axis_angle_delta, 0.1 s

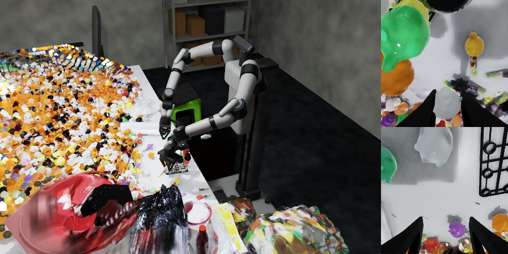R 435 -85 75, 16 3 -99, 31 95 8, 50. L 509 227 99, 11 1 -99, -49 87 -5, 25. Camera 868 1480 1242, -30 -77 -56, -93 36 0

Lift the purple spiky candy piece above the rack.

right position: 1.3 0.2 0.2; rotation: -0.08 -0.16 0.98 6.6; gripper: 5.1
left position: -3.0 2.2 -0.2; rotation: 0.12 0.01 -0.99 4.0; gripper: 0.0
